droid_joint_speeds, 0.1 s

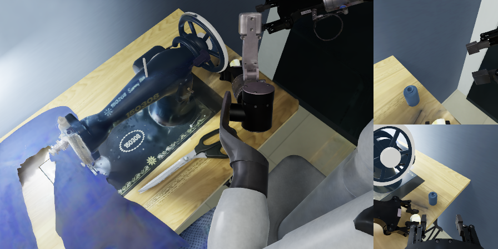R joints -12 30 -4 -121 15 38 28, 419 -118 113, 65 60 -47, 68 -73 1, 51. L joints -15 29 54 -107 -40 36 19, 411 -29 15, 62 -52 -59, -64 -77 1, 27. Camera 93 433 783, 33 -31 -89, -69 -73 0

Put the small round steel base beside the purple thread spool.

[0.00, 0.00, 0.00, 0.00, 0.00, 0.00, 0.00, 0.26, -0.01, 0.00, 0.00, 0.03, 0.00, -0.03, -0.02, 0.74]
